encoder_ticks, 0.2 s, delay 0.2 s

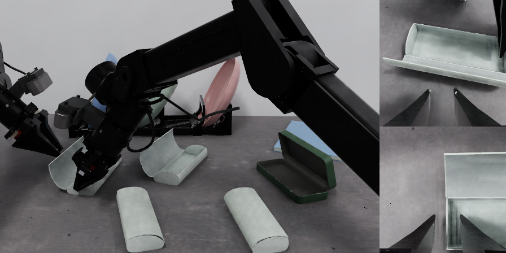R joints 48 147 124 -38 -16 -28, 362 183 25, 8 55 -83, 99 -17 -1, 25. L joints 11 138 111 -69 44 99, 455 259 51, 3 -70 -71, -100 -6 1, 25. Camera -339 -16 368, 95 1 -32, 1 -100 0
2598,3717,3457,1618,1868,1730,25,2171,3616,3315,1258,2548,3170,25

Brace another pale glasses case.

2600,3726,3463,1622,1869,1731,0,2165,3615,3304,1278,2548,3155,26
